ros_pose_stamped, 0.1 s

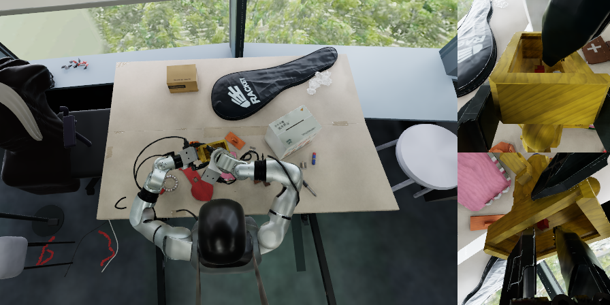R 304 24 177, 46 24 -86, 35 84 42, 17. L 314 52 160, 33 -88 -35, -94 -27 -23, 62. Camera 3 -15 1039, 33 -2 -94, -6 -100 0
right_pose: {position: {x: 0.3036, y: 0.0240, z: 0.1770}, orientation: {x: 0.225, y: 0.937, z: 0.177, w: 0.201}}
right_gripper: {position: 0.0167}
left_pose: {position: {x: 0.3139, y: 0.0523, z: 0.1605}, orientation: {x: 0.614, y: -0.545, z: 0.506, w: 0.263}}
left_gripper: {position: 0.0620}

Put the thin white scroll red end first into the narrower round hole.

right_pose: {position: {x: 0.3032, y: 0.0239, z: 0.1783}, orientation: {x: 0.225, y: 0.936, z: 0.180, w: 0.201}}
right_gripper: {position: 0.0234}
left_pose: {position: {x: 0.3138, y: 0.0523, z: 0.1603}, orientation: {x: 0.614, y: -0.545, z: 0.506, w: 0.264}}
left_gripper: {position: 0.0212}
